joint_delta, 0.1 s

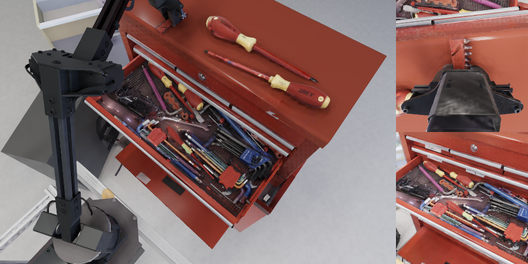R joints 21 38 -46 -5 89 -150, 437 152 319, 19 -3 -98, 16 99 0, 22. Camera 88 -185 698, 36 27 -89, 60 -80 0

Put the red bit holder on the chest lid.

R501502507501487497478
